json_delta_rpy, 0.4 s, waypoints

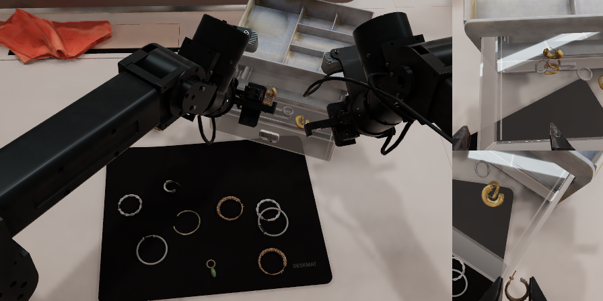R 415 -199 158, 42 9 -90, 22 -98 0, 16. L 481 -20 157, 61 -23 -76, -35 -94 0, 59. Camera 0 -13 713, 56 -1 -83, -2 -100 -1

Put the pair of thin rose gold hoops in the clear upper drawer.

{"right": {"position": {"x": 58.8, "y": 45.7, "z": -10.4}, "rotation": {"roll": 0.3, "pitch": 0.2, "yaw": -15.0}, "grip": 0.12}, "left": {"position": {"x": -42.5, "y": 60.3, "z": 5.1}, "rotation": {"roll": 1.1, "pitch": 2.6, "yaw": -1.1}, "grip": 0.68}}
